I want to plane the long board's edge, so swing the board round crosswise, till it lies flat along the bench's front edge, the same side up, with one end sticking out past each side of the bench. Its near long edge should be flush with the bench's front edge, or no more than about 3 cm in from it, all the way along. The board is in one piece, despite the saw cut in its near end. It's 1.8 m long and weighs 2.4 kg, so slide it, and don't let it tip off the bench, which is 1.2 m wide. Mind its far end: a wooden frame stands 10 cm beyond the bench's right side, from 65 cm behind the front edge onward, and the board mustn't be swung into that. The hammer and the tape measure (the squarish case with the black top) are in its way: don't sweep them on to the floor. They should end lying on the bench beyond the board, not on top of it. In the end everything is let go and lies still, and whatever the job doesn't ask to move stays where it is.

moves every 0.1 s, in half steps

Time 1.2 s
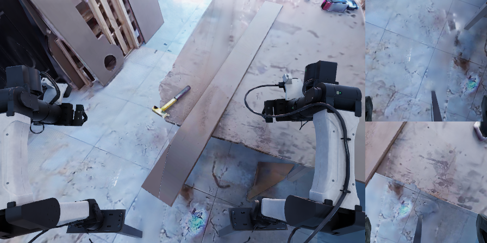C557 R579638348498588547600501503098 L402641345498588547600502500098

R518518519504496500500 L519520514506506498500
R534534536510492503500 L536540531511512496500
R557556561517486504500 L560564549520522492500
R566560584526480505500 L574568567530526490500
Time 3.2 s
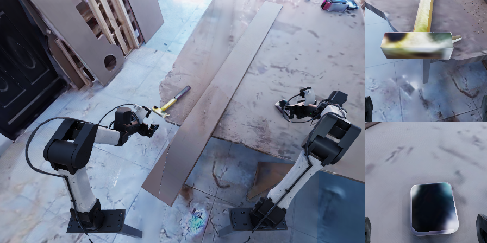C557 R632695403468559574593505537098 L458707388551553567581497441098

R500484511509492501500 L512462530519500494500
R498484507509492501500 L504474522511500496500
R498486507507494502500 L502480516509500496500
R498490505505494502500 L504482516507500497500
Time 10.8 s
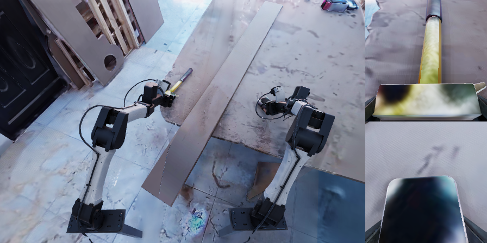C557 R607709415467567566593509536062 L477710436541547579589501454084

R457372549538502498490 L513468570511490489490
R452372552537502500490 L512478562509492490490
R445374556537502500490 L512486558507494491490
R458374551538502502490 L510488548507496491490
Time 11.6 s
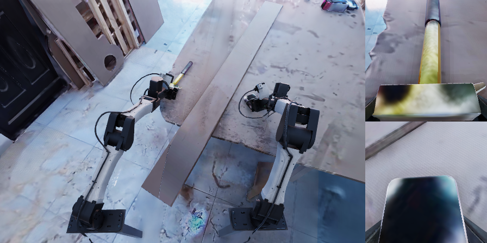C557 R592710421471568567593504536062 L480710449537542583591502458084

R504492499502500506490 L498500494
R509492496500502506490 L498500494
R509492496500502506490 L498500494
R509492496500502506490 L498500494
R509492496501502508490 L498500494
R509492496500502506490 L498500494
R507492497500502506490 L498502494
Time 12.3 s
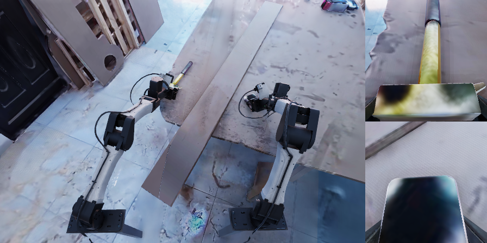C557 R592710421471568567593504537062 L480710449537542583591502458084

R504492499 L498500494
R504492499 L499500496
R504492499 L499498496
R503492501
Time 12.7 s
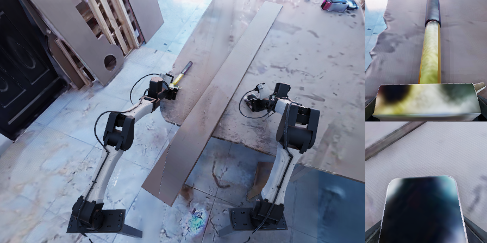C557 R592709421470568567593506536062 L480710449537542583591502458084

R503494501
R503494501
R501494502
R501494502
R501494502
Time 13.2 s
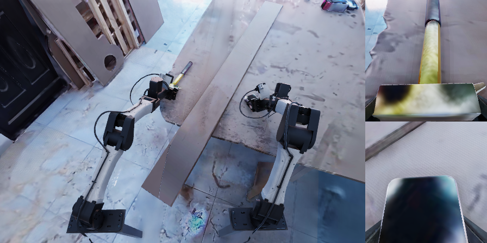C557 R592709420469568567593507536062 L480710449537542583591502458084

R501496502
R501494502
R501496502
R501496502
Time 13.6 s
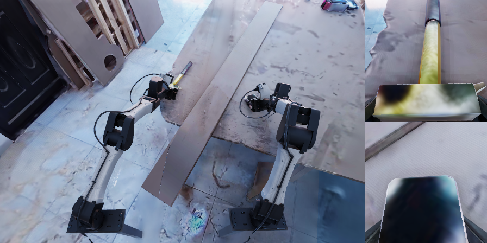C557 R592709420469568567593507536062 L480710448537543583591502458084

R501496502
R501496502
R500468504 L503498501500500500515
R498442507504500499490 L503498501500500500515
R496414510508502499490 L499494498500500500514
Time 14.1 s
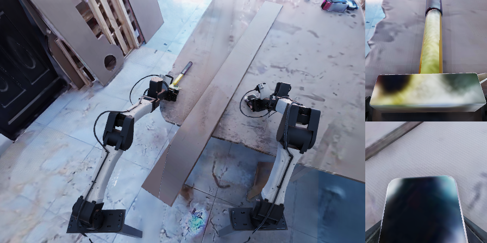C557 R592709420469569565593508535062 L479712447536546581591501458097

R491386516513502499490 L501474504507500497500
R491370521518502497490 L501470504509500496500
R474350538526502496490 L496460491509500496500
R478354547534500493490 L496458495511500496500
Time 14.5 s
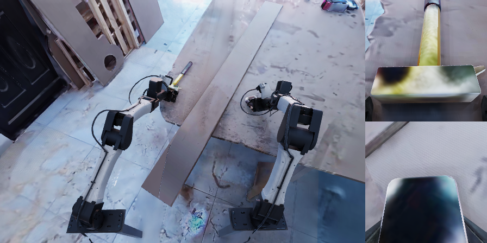C557 R592707416470574560594513530062 L478712444536549579591501458097

R480360553538498492490 L499458503514500497500
R466348561542496492490 L499444503517500495500
R473358556540496493490 L500444504517500495500
R476360555540494493490 L501444508517498495500
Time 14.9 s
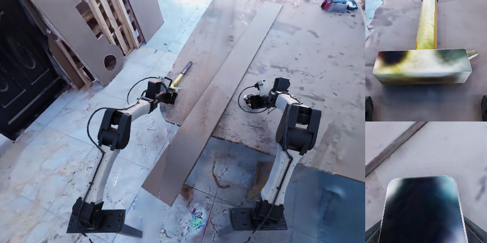C557 R589704418471574561595513529062 L477712441536552578591501457097

R484364552540494493490 L506444521520498492500
R483358554542496492490 L502438516520498492500
R482362552542496492490 L500438517520498492500
R482362552542494492490 L503438518520498492500
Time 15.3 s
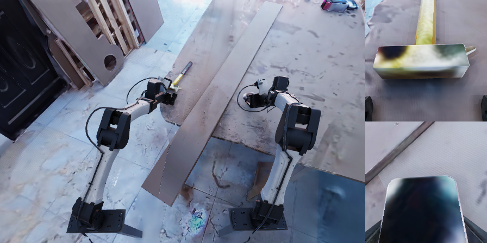C557 R588703418472574561595513528062 L477712439536553577590501457097

R484364552542492492490 L507436523522498491500
R463368560544494491490 L499424498522498491500
R465370557544494491490 L497424499522498491500
R466370556545494493490 L501424508525498492500
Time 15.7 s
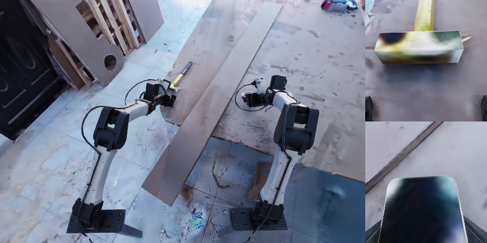C557 R585702419472574561595513528062 L475712435535555576590500457097

R454368563546494492490 L500410504529498491500
R466370561546496492490 L501410508529498491500
R449370566549496493490 L494396490529498491500
R455372561547496494490 L500396511532498489500
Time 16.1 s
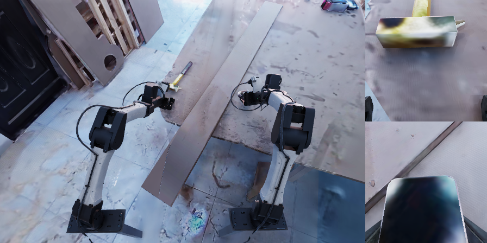C557 R581701421473573562595512528062 L473712429535557574590500457097

R466374556545496495490 L504396520533496487500
R456380558545498495490 L504390511532496489500
R443382563547498494490 L499384487530496490500
R422384570549498493490 L494378464527496493500
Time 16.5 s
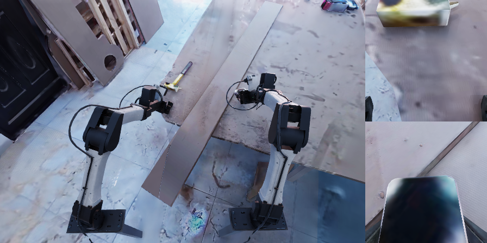C557 R576700424474572564596510527062 L471712421534561571590500457097

R432386561548496496490 L503378492531496492500
R453390555544496498490 L513376523537496490500
R458396556544500498490 L512378519535496490500
R448396564544502498490 L503384490528494495500
